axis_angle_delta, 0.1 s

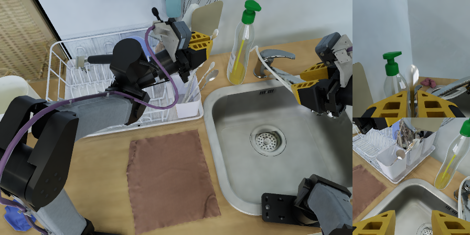R 210 -249 431, 65 57 -51, 66 -75 1, 30. L 350 -85 430, 29 -95 14, -95 -30 -7, 5. Camera -74 21 882, 48 -2 -88, -14 -99 -5

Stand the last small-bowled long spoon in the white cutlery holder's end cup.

right position: 0.0 0.0 0.0; rotation: -0.95 -0.05 0.32 0.1; gripper: 3.0
left position: -1.1 1.0 -3.7; rotation: -0.69 -0.36 -0.63 1.6; gripper: 0.0
